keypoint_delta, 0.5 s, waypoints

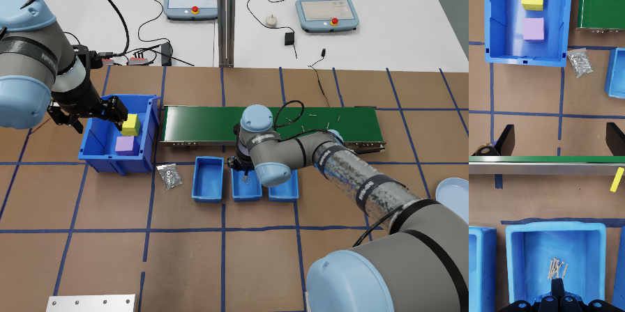R 61 923 418, 0 100 0, 100 0 4, 1. L -298 609 381, 1 100 1, 100 -1 7, 88. Camera 915, 2 89 46, 100 -2 0

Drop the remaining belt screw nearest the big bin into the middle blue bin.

R501482502482500500519500501
